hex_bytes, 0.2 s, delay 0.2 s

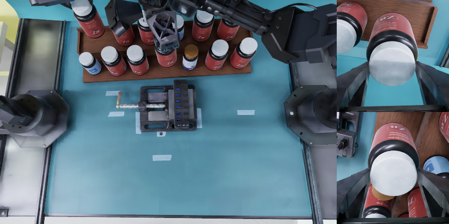R -27 491 321, 4 100 -2, -29 3 96, 49. L -244 431 393, -1 100 0, -98 -1 -22, 48. Camera 676, -3 97 22, 100 3 0

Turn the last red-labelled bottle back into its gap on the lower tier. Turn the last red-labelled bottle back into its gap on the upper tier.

8037FA8C980E7F591081F8017F78E780681191C824
